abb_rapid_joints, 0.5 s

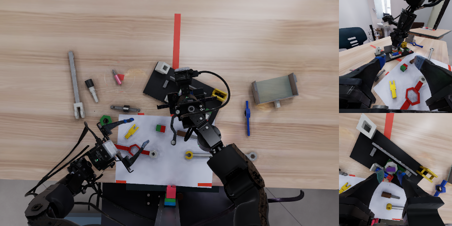R joints 36 3 -49 54 32 -25 -57, 357 -21 56, 33 6 -94, 21 -98 1, 31. L joints -10 -42 65 55 -25 -15 -63, 245 106 110, 61 -79 -2, -79 -61 -1, 69. Camera 222 20 1209, 7 0 -100, 4 -100 0
T_ROB_R: MoveAbsJ [35.9,3.5,-48.7,53.6,32.0,-25.1,-57.0], vmax, fine, tool0;
T_ROB_R: g_MoveTo 31.4;
T_ROB_L: MoveAbsJ [-9.8,-41.6,65.0,55.2,-25.1,-15.0,-62.7], vmax, fine, tool0;
T_ROB_L: g_MoveTo 68.5;

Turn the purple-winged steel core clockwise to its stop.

T_ROB_R: MoveAbsJ [36.9,2.4,-48.1,50.8,32.5,-24.0,-55.4], vmax, fine, tool0;
T_ROB_R: g_MoveTo 0.0;
T_ROB_L: g_MoveTo 69.7;
